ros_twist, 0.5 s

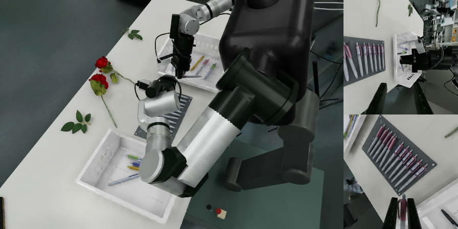R 284 -155 128, -3 42 -91, 63 -70 -34, 14. L 273 9 234, 17 -80 -58, -2 -59 81, 45. Camera 38 609 1007, 19 -52 -84, -94 -35 0

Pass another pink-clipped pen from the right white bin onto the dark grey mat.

right_twist: {linear: {x: 0.005, y: 0.016, z: 0.017}, angular: {x: 0.06, y: 0.03, z: -0.07}}
right_gripper: {position: 0.000}
left_twist: {linear: {x: 0.000, y: 0.000, z: 0.000}, angular: {x: 0.00, y: 0.00, z: 0.00}}
left_gripper: {position: 0.046}
